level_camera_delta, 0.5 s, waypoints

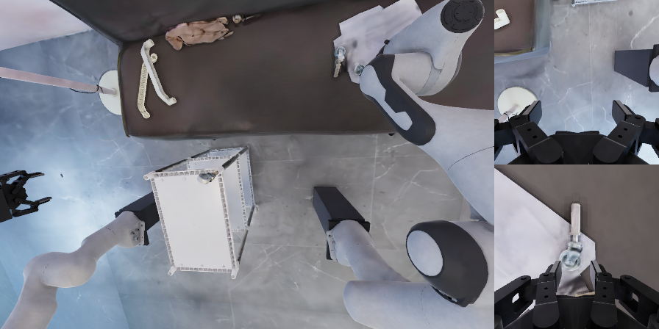R 336 775 200, 0 100 0, -39 0 -92, 36. L -823 466 -225, 0 100 1, 2 1 -100, 85. Camera 882, -16 96 -23, 99 17 0

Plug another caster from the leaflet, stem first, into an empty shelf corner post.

R514534495500501500501
